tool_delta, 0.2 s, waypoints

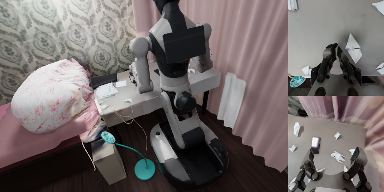R 216 682 1595, -37 59 72, 88 -2 47, 121. L -191 875 1294, -9 96 26, 95 0 32, 0. Camera 915, -9 62 78, 99 14 0

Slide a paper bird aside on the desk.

L501501501500502501500
